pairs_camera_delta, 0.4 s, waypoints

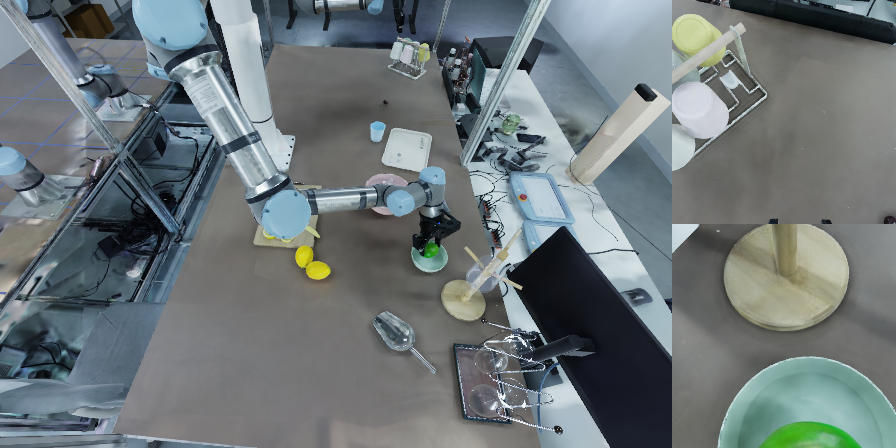R 346 94 1077, 16 79 59, -86 41 -30, 71. L 358 -1097 1645, 18 61 77, 12 76 -63, 30. Camera 1008, 1 -58 -81

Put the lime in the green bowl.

R: position x=+4 y=+25 z=+22 rotation rx=+0.0 ry=+0.1 rz=+0.3 grip=-40 | L: grip=-1
